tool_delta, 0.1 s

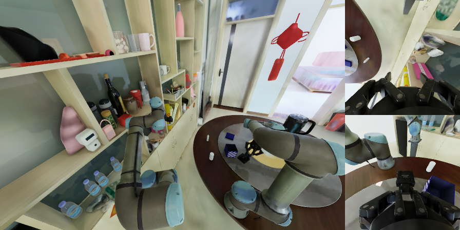R 568 813 561, -58 75 -31, -41 6 91, 27. L -110 552 733, 5 87 48, -99 -2 14, 88. Camera 974, -4 55 84, 100 8 0

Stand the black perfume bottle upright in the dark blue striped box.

R542518455498474512486
